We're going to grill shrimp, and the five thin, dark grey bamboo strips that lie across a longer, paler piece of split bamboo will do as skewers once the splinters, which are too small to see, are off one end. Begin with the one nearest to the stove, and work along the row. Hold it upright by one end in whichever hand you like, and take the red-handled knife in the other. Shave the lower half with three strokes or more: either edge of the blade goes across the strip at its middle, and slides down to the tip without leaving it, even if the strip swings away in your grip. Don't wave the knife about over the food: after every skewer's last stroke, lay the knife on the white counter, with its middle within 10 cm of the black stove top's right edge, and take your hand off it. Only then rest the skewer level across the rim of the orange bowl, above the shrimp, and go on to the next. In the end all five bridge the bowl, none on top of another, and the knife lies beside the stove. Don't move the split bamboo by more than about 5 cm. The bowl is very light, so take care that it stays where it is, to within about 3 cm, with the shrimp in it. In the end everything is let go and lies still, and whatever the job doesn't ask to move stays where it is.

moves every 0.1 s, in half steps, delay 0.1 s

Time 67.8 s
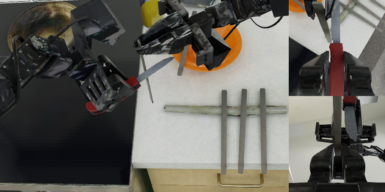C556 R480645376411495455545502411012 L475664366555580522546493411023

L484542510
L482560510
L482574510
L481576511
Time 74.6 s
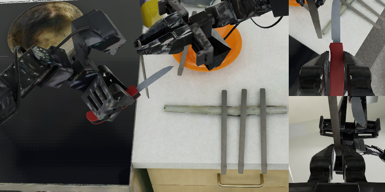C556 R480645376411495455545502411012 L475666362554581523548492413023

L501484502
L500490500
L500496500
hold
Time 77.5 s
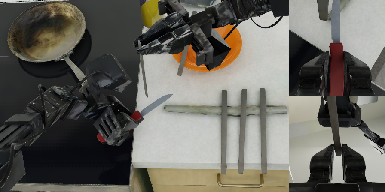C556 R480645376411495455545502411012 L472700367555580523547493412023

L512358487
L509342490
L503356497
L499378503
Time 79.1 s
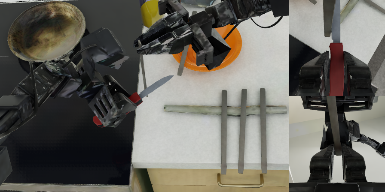C556 R480645376411495455545502411012 L473688370555580523546494411023

L478578516
L480576515
L490554489
L506532462
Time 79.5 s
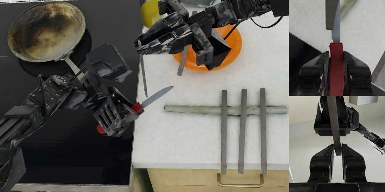C556 R480645376411495455545502411012 L472697371555580524546494412023

L510474456
L514410472
L513356489
L509342490
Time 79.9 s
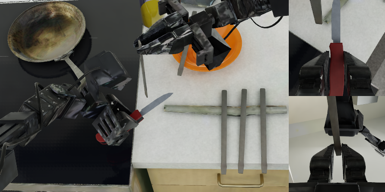C556 R480645376411495455545502411012 L473692366554580524548494413023

L503356497
L499378503
L497430503
L498462507
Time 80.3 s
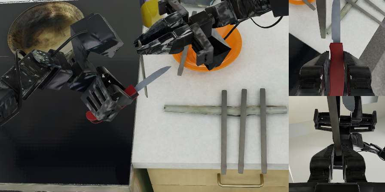C556 R480645376411495455545502411012 L473669365555580524548493413023

L500484506
L500490506
L501490508
L501490508
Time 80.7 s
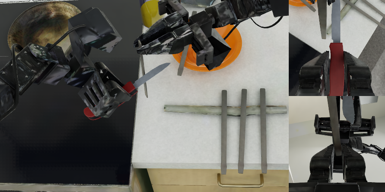C556 R480645376411495455545502411012 L473667364555581523547493412023

L500492506
L501494504
L501496502
hold
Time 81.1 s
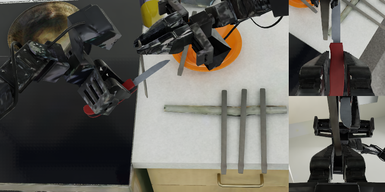C556 R480645376411495455545502411012 L473666365555580524548493412023

hold
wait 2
L494500513
L490500525
L490514520
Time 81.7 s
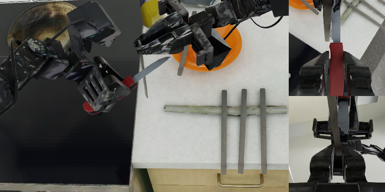C556 R480645376411495455545502411012 L473664367555580524547494412023

R501504497 L486534513
R501502496 L482564510
R501500496 L479584512
L475598513496496501490
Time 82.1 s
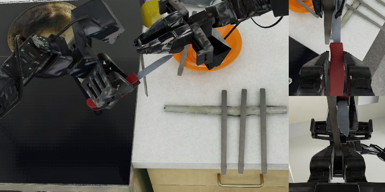C556 R480645377411495455545502410012 L475667368556580524545495411023

L472602512496494501490
L470604512496494501490
L470604512496494501490
L468600511496494499490
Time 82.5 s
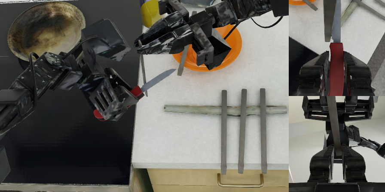C556 R480645376411495455545502411012 L475681370555580523545495411023

L468596511
L468592511
L467588509
L475570496
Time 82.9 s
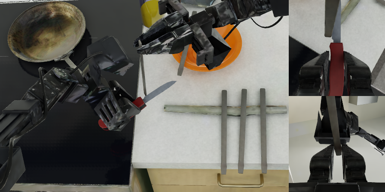C556 R480645376411495455545502411012 L474694372556580523545494411023

L480554484
R514500510503500497490 L489540481
R527498518508498493490 L493536479
R546502535521492482490 L496530482494494502490
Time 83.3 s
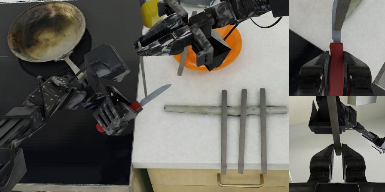C556 R480645375412496453547501412012 L472698373555580526548495412023

R561500553535488473490 L496530482492486503490
R554508558547484465490 L504526486489470504490
R542516555552480461490 L514516493487458506490
R529526547555478458490 L519506500488452508490
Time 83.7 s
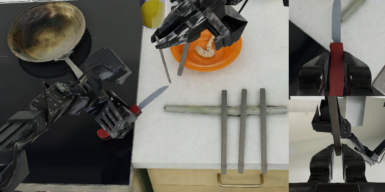C556 R488649381418520446556507417012 L472701372550581529559493420023

R521532541555478458490 L521500505491450510490
R516542539555476458490 L518506504491450510490
R511544538556476459490 L515508506491450511490
R513550542558476459490 L514514504491452511490
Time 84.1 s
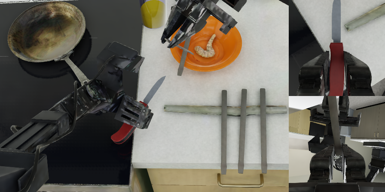C556 R492657386436555446570513430012 L476701374535586538583489446023

R515556543558474459490 L514516510492454513490
R518562547558474459490 L513530512494458515490
R520566550556474459490 L510552505491462516490
R523574553556474459490 L506562498492474513490
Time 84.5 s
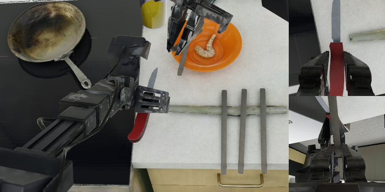C556 R494669390462583459583512446012 L480701377518589542597490478023

R523582555555474458490 L501560496493482511490
R525598555551476459490 L496552495494492508490
R530608551548476460490 L495546493496498506490
R526592538534482471490 L495538491
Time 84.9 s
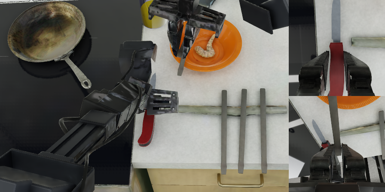C556 R497684398489598484592504462012 L481707378510590542599494490023

R518570528523488481490 L495532491
R513540519513494489490 L497528491
R510522511507498495490 L497526492
R507508508 L497524492
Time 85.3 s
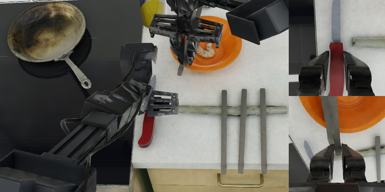C556 R500694401500600496595499468012 L481708378509590542599494490023

R505506507 L495524491
R505504507 L497518492
R505504507 L500512494
R504504505 L499506496
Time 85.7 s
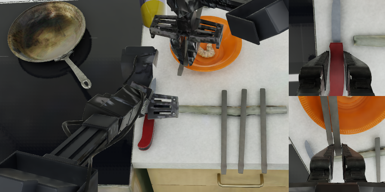C556 R500694401500600497595499469012 L481711378509591541599495489023

R504504505 L501504497
R503502503 L499504496
L499504496
L499506496
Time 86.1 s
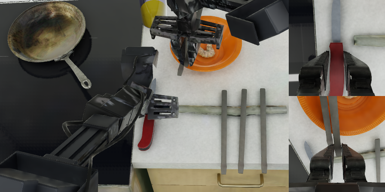C556 R500695402501600497595498469012 L481711378509591541599495489023

L499506496
L499504498
L501504497
L499504498
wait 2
L499502498500498500519
L499502498500498500519
L499502498500500500516
L500496500
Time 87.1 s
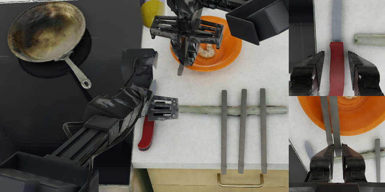C556 R500695402501600497595499469012 L481712377508591541599495490040

hold
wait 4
L500486500
L499474498
R509508501502496499490 L499446490
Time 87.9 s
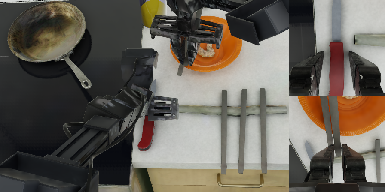C556 R500695402501600497595499469012 L481712377509591541599495490041

R515514501504492499490 L499416485
R521524499503490497490 L502404489
R520530497503492497490 L504406494
R517528494 L504436501
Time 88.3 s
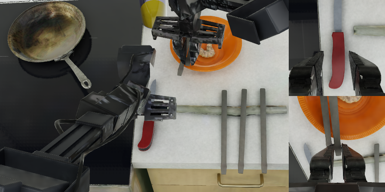C556 R501697403501600500596500472012 L480704373508592539599496489041

R511526490 L505458507
R509518490 L503470509
R509516490 L501470510
R509514490 L504470511
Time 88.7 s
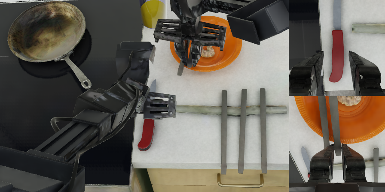C556 R502699403501600502596500473012 L480701372508592539599496489041

R509512490 L504470511
R509512490 L505476509
R509512490 L502486506
R508508493 L501494502
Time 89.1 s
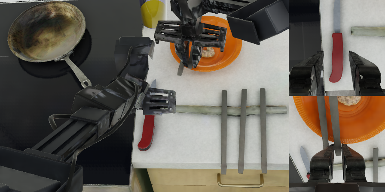C556 R502699403501600501596499473012 L480698373509591541599496489041

R505506496
R502502499
R501502497
hold
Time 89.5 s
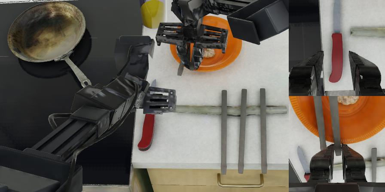C556 R503700402502600501596498474012 L480697373509591541599495489041

hold
hold
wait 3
R500498500500500500514
R498498501500500500508
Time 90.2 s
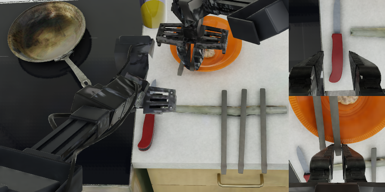C556 R503700402502600500596498474012 L480697373509591541599495489041

R498498501500500500505
hold
hold
hold
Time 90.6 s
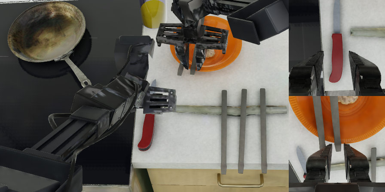C556 R503700402502600500596498474020 L480697373509591541599495489041

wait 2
R500492500
R498480501
R509460482501498502500 L501506502
R517440464 L499512504
R530436434505494502500 L498528507
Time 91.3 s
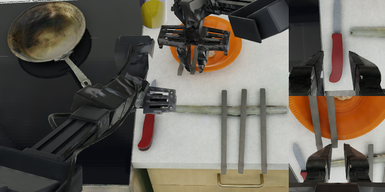C556 R505699399503600498597497474020 L480697373509591541599495489041

R541448410505492502500 L498542513
R549474390503490501500 L494552508
R548490377503490501500 L491548505
R541506374503488501500 L491536503
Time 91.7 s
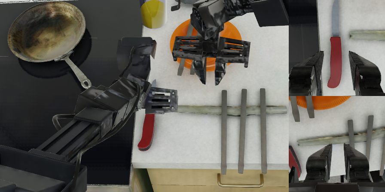C556 R514693380502600499598498478020 L481701375509590542599495489041

R535516369503488501500 L489526504
R526528368502486499500 L490524501
R520536368501488502500 L487522500
R495548381500488500500 L489524500
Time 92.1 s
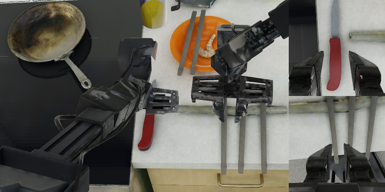C556 R520696361502600501599498485020 L481701375509590542599495489041

R477556398500492500500 L489524498
R468552426500492500500 L491518499
R473546448497494499500 L494508500
R489530470 L496504501
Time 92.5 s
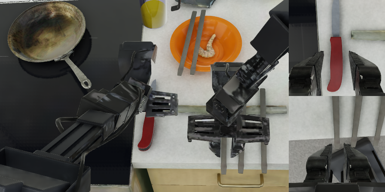C556 R515703347501600503599500489020 L481704375509591541599495489041

R500518481
R504512488
R504510488
R504510488
R502510489
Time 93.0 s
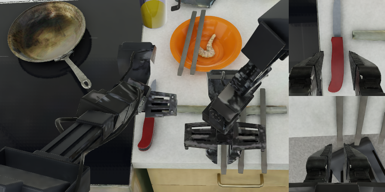C556 R514705345501600502599499490020 L480704375509591541599495489041

R503508490
R502504493
R503502497
R503502497
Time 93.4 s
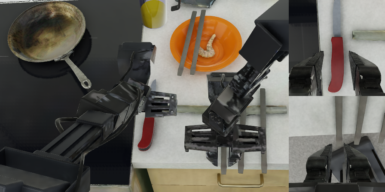C556 R514706344501600502599499490020 L480704375509591541599495489041

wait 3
R503510497 L501506502
R502518499 L500514506
R501522502 L503518508
R499524503 L501520508
R496520508 L500522506
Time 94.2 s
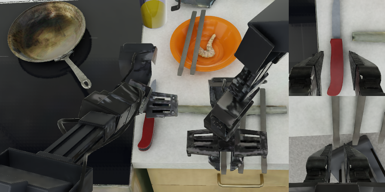C556 R516710343502600500599498490020 L481706376509591541599495489041

R495518510 L498520507
R493514517 L500520506
R494512519 L498520507
R493506523 L498514505
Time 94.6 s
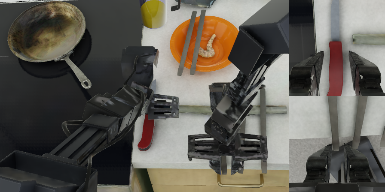C556 R516713343503600500599497490020 L481710377509591541599495489041

R495502523 L499504503
R498498520
R497498516
R496498514
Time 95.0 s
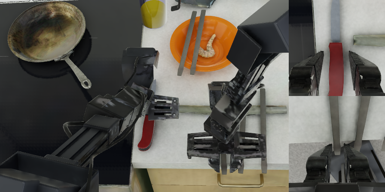C556 R516714344502600501600498490020 L481711378509591541599495489041

R496498514
R496496512
R497498510
R498498505
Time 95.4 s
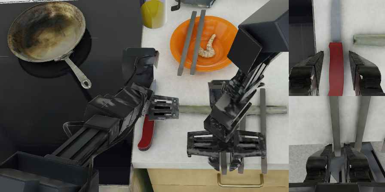C556 R515714345502600501599498490020 L481711377509591541599495489041

hold
hold
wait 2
R499500503500500500480 L500500500500500500460
R501500502500500500480 L499504498500500500460
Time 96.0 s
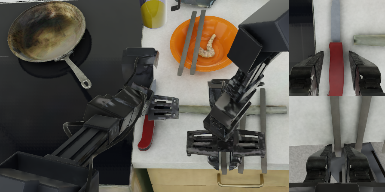C556 R515714345502600501599498490012 L481711377509591541599495489027

R499500503500500500489 L499504498500500500474
R501500502500502500489 L499502498500500500478
R499500503500500500489 L499502498500500500478
L499504498500500500478
R494484502497502503490 L489498498
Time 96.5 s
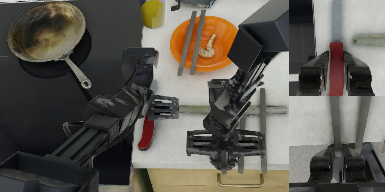C556 R515714345502600501599498490012 L481711378509591541599495489023

R491466505493504505490 L478488497
R472426510482512515490 L454466495500504500490
R455394516472520522490 L430446493500508500490
R440378521462530530490 L419422492503512497490
